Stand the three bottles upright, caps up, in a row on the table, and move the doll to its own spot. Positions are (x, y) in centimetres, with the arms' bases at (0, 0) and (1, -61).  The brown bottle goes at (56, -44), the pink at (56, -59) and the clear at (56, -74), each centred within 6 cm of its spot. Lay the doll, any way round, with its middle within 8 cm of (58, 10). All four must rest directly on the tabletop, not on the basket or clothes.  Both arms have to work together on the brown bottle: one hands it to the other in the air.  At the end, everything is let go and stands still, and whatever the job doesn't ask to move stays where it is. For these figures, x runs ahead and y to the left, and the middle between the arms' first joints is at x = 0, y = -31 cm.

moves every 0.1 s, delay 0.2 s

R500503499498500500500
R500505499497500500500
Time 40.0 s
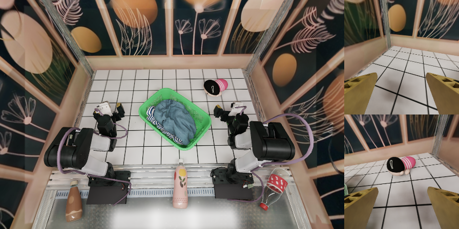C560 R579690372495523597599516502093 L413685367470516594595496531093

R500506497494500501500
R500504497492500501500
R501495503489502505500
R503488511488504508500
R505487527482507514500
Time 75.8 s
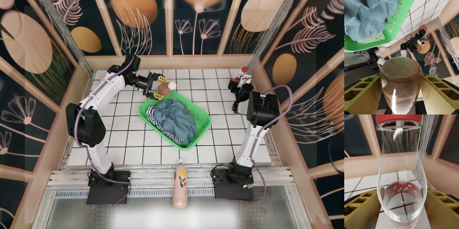C560 R608690421519515597598501480067 L495650367592540494524457587062

L499503499
L499503499
L499502499
hold
hold
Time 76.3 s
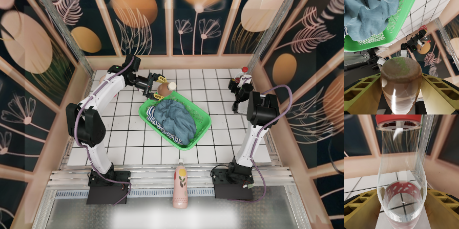C560 R608690420520515597598500480067 L494650367592540494524458588062

hold
R500499500500500500527
R500499500500500500527
R500499500500500500523
R499497500
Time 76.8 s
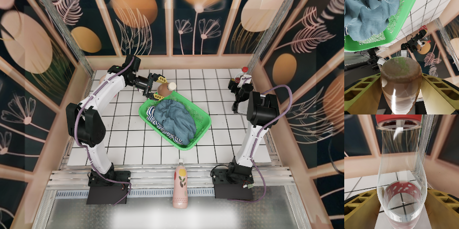C560 R608690420520515597598500479080 L494651367592540494524458588062

R498493497
R498491493
R494483479
R490475466502498500500
R478459452505493499500
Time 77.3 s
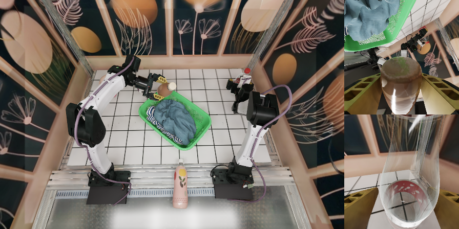C560 R608691420521516596598499479092 L494651367591540494524459588062

R469440449511487497500
R450435449515476496500
R435435452519467495500
R419442458519459494500
R408447461519454493500
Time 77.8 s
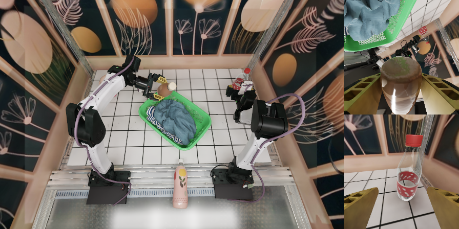C560 R600683401512515598599499488092 L494651367591540494524459588062

R399448464520450493500
R397448462521449493500
R400450457521449492500
R403451450521450492500
R408452442522451492500
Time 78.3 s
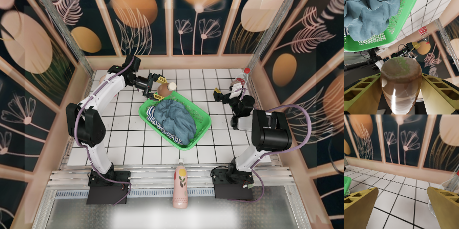C560 R570669391463500593593493537092 L494651367591540494524459588062

R412452437522452493500
R418453433522453493500
R422453432523454494500
R434454438522460495500
R445459443520466497500
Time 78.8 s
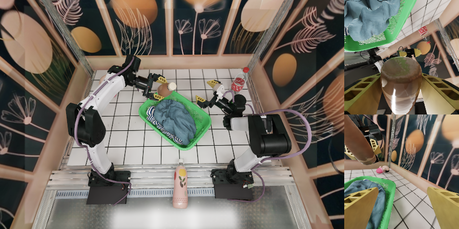C560 R536657375418489557558477578092 L494651367591540494524459588062

R465468457515476498500
R479475468512484499500
R491480478509490499500
R495483483508493500500
R497483485507495500500
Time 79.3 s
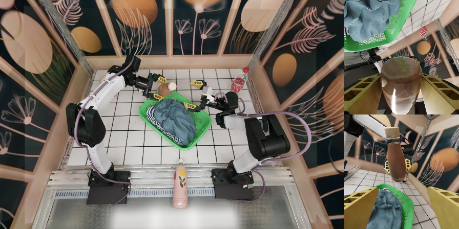C560 R519649362404485525529464589092 L494651367591540494524459588062

R497484486506495500500
R497484486506495500500
R497484486506495500500
R498486488505496500500
R499493493503498500500
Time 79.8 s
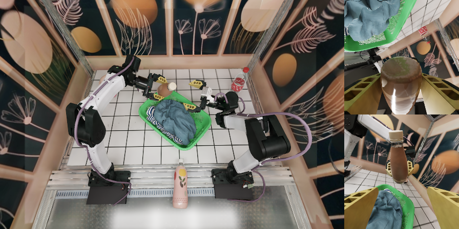C560 R518647361404485522526461588092 L494651367591540494524459588062

R500499497
hold
hold
hold
hold
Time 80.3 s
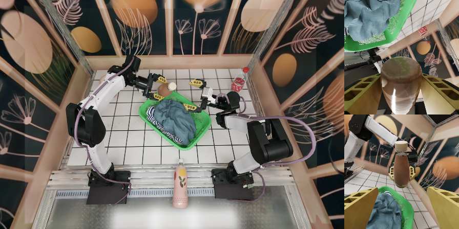C560 R518644358403484519524457587092 L494651367591540494524459588062

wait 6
R499501502
R499500503500502500500
R490499507499503501500
R482498511498503503500
R469497514497503503500
R461497519496503503500
R459499521495504501500
R462502522494504500500
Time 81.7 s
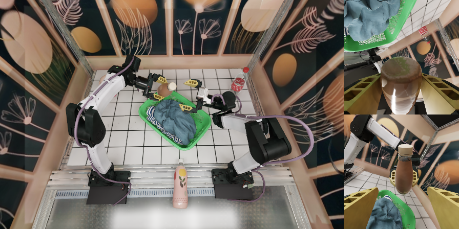C560 R510642357403481515522455587092 L494651367591540494524459588062

R468503521494505499500
R472503520494504499500
R480505517495504499500
R486506516495504499500
R492508515495504499500
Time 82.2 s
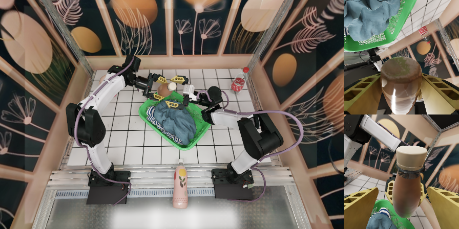C560 R496638358403479513521455587092 L494651367591540494524459588062

R495509514495504498500
R496508513495503498500
R496508512495503499500
R497507512496503499500
R497507512496503499500
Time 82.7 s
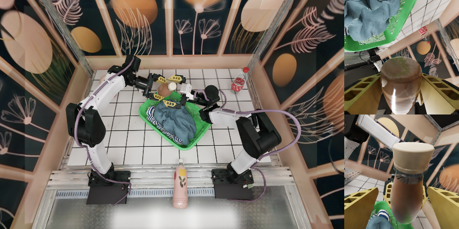C560 R494638359403480514522455587092 L494651367591540494524459588062

R497507510496502499500
R498505506497502499500
R499503503
hold
hold
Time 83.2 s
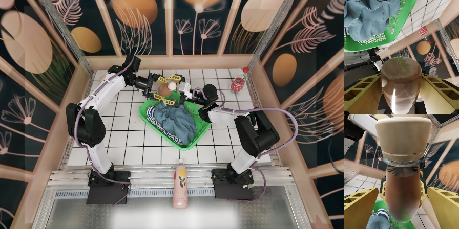C560 R494640362403481517524458588092 L494651367591540494524459588062

hold
R500498499
R500498499
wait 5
R500499499500499500460
R500499499500499500460
R500499499500499500460
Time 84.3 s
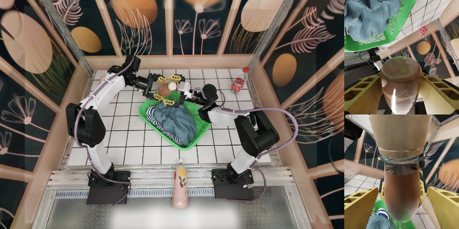C560 R494640362403482518524459588083 L494651367591540494524459588062

R500500499500500500460
R500500499500500500460
R500500499500500500460
L500500500500500500532
R500500500 L500499500500500500532
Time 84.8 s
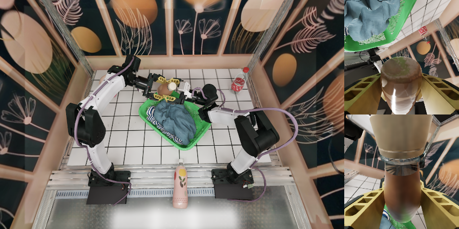C560 R493640362403482518524459588057 L494651367591540494524459588062

L500500499500500500527
R501496499 L500504500
R501494498503500502490 L497510495496502502500
R501494498503500502490 L495512489494504503500
R503494497504499502490 L485509483493505503500
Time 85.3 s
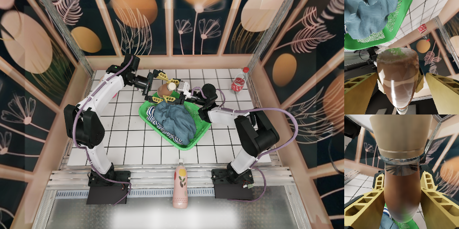C560 R493642363403484518523461589057 L494648366592539495524457587092

R505494495504499502490 L478505481493506503500
R514500501501500501490 L467497498502503503500
R524506507498503500490 L459492516509500503500
R535517528492509498490 L457496536524497507500
R544525548487515496490 L458504550535495511500
